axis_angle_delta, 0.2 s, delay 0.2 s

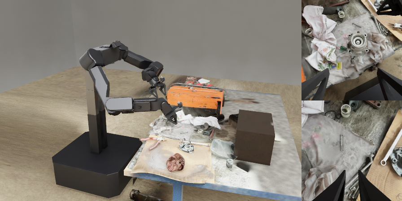R 590 -162 113, 43 30 -85, 57 -82 0, 21. L 422 46 215, 58 -27 -76, -42 -91 0, 84. Camera 985 -1733 855, -32 88 -34, 94 34 0

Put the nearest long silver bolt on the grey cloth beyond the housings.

right position: 0.1 0.1 0.3; rotation: 0.09 -0.97 0.23 0.3; gripper: 2.2
left position: 0.0 0.0 0.0; rotation: -0.18 -0.94 -0.31 0.1; gripper: 8.5
